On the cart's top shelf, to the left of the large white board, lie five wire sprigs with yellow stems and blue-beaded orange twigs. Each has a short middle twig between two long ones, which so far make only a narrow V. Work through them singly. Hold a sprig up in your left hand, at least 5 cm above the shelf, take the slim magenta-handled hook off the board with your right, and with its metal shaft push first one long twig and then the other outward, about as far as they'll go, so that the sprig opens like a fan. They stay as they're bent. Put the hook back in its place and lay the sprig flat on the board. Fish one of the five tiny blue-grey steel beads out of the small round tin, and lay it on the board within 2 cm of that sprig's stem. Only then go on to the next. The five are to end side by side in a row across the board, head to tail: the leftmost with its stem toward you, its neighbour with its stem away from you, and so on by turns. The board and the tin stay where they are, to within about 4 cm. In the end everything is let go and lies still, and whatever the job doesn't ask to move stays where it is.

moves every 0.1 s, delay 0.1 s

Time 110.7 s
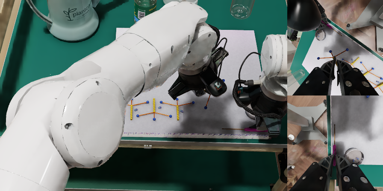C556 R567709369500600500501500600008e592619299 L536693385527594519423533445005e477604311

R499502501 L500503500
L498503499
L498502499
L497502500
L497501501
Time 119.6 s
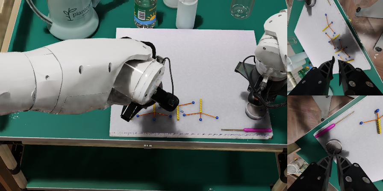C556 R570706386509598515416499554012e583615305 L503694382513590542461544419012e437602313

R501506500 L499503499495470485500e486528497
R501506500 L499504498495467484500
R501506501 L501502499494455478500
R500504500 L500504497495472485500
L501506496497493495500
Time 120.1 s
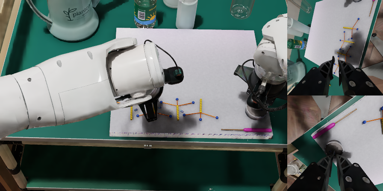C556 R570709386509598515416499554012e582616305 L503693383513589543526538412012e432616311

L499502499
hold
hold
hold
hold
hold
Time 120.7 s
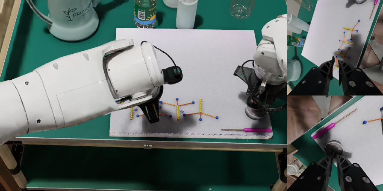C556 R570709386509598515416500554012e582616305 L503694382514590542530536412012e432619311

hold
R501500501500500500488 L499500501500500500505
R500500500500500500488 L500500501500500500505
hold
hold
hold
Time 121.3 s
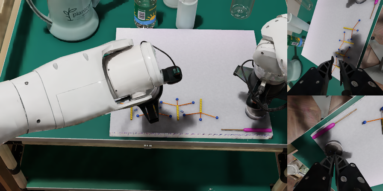C556 R570709386509598515416500553003e582616305 L503694382514590542530536412016e431620310

hold
R501496500 L492503501501495497500
R501491500 L482506503502491493500
R500485501 L476510501501488491500
R498482502 L477510502501488491500e480510488
R494484502500508501498 L479510501501489491500e482505489
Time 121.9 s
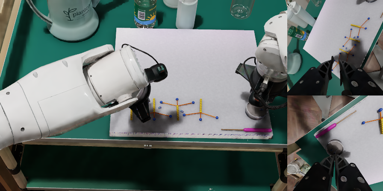C556 R571706386509598515416500554003e583615305 L497696384517587546545535418016e425625307

R489487501501515501498 L475509503501489493500
R478491500502516501498 L476509502500489492500
R471493498501516502498 L478508502501489491500
R463495497501515502498 L477509503501489491500
R462497497501516501498 L477510502500489490500e485502488
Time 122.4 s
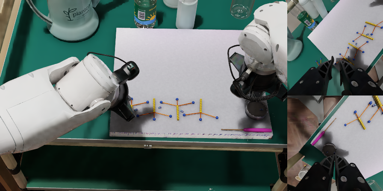C556 R563701386512598513433498574003e580613306 L486700386520583551564528429016e417629301

R474500497500509501498 L485506501500493494500e490496495
R474502498501509501498 L483505502501493496500
R471503498501515501498 L483505503501491492500
R472503497500508502498 L483506501500493495500
R479504498501509501498 L483506501500493495500
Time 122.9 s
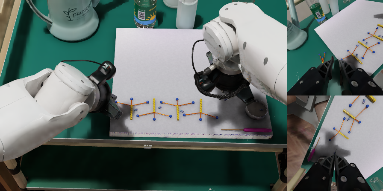C556 R547701385513598512451496587003e572615309 L477704388523580555578519440016e411631296

R479505498502515501498 L483505503500492492500
R478505496500509501498 L484507501500494494500
R488506498500509501498 L485506502500494494500
R492507500501513501498 L485506502500493493500
R491507499501510501498 L483506502500493495500
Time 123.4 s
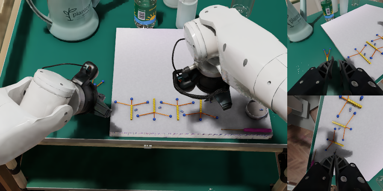C556 R541703384515598511469494595003e567617310 L471705389526577558585510448016e408632293

R494508499500504500498 L487505500500495496500
R498510500 L490503501500496496500
R498510500 L491503501499496496500
R500509499 L493502501500497497500
R499508500 L493502501500497497500
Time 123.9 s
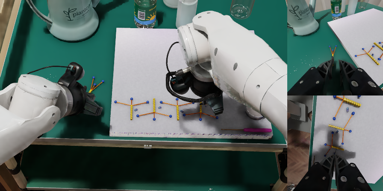C556 R539707384515598511475493597003e563620310 L466707390527575560589504455016e406633290

R499508500 L492503500500497497500
R499508500 L492503500500497498500
R500506500 L495502500
R500503500 L498501500
L499500500
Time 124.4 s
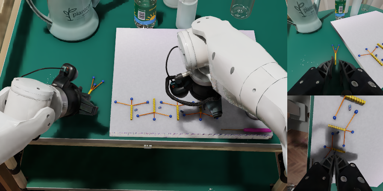C556 R539710384515598510475494597003e562621310 L464708390527574561591501458016e405634289

hold
hold
R499501500501500500514
R499501500501500500508
R500500499500500500505
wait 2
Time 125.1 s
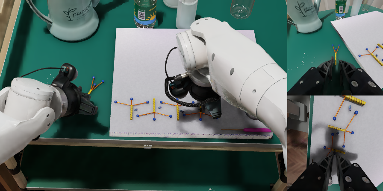C556 R539710384515598511475493597011e562621310 L464708390527574561591501459016e405634289

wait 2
R500493500
R500486500
R511480496499504503500
R521479490497509507500
R524482491497510507500
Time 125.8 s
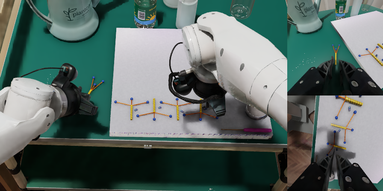C556 R542706382513599509480494598011e568619309 L464708390527574561591501459016e405634289

R523490489498507505500
R526497486498506505500
R530500486498506505500
R518500491499504503500
R513501492499503502500 L501505504
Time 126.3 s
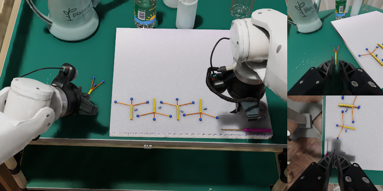C556 R557702375506600504494497600011e585616304 L464708390527574561591501459016e405634289

R512500492498503503500 L502508507
R515500493498503503500e513494494 L504510507
R510500494499502502500e510493496 L504509505
R510499496500502500500 L503507504
R508499496 L503506503
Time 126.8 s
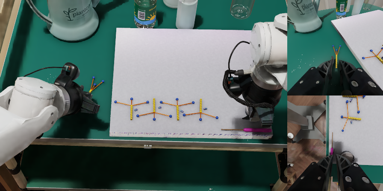C556 R562703372502600501498499600011e590615301 L465711393527574561591500459016e408635291

R506499497500501501500 L503506503
R506499498500501502500 L503505503
R506499498499502502500 L502505503
R505499498 L502505503
R502499499 L502503502
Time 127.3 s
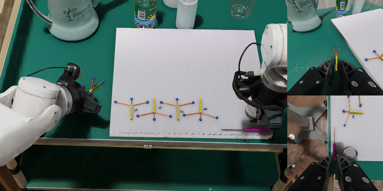C556 R566702370501600500501500600011e593614299 L465713395527574561591500459016e410636292

L502501500
hold
hold
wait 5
R500504500500500500507 L501500501500500499483
R500507500500500500507 L501500500500500499483
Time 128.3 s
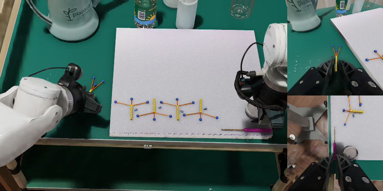C556 R566702370500600500501500600012e593615299 L466714395527574561591500459011e411637292

R500509499500501500505 L500500500500499500494
R501509500
R501509500 L500494500
R501509500 L500488500
R500509500 L500477501500497495496
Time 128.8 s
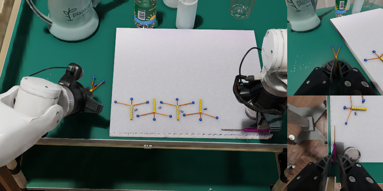C556 R566706370500600500502500600018e592616299 L466712395527575561591500459004e410636292

R500508500 L502473502500494490496
R500506500 L501478502500494491496
R501504500 L501484501500495494496
R501504500 L501487500500496495496
R501504500 L501488500500497496496
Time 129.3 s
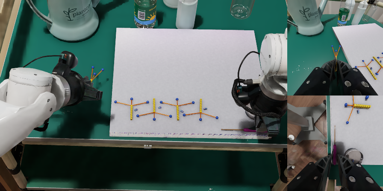C556 R566709369500600500502500600018e592618300 L468703395532571562593488466004e407635290

R501503500 L500491500500498497496
R501503501 L500491500500498497496
R501503501 L499492500499498497496
R500503500 L499493501500498497496
R500502500e499496501 L500492501500498498496
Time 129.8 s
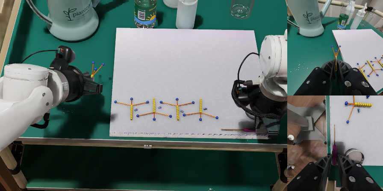C556 R566710370500600500502500600018e592618300 L468698395534570563593481470004e406634289

R501502500e499496501 L500494500
R503500501 L499497500
R502500501 L498499501
L498499501
L498499501
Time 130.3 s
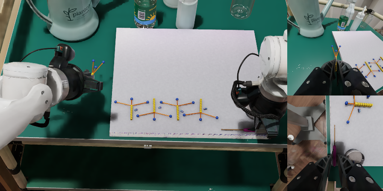C556 R566710370500600500502500600018e591617300 L469697395534570563594480471004e405634289

L498499501
L498499501
hold
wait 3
R500500500500500500482 L506498499500499497496
R500500500500500500482 L513496497500498495496
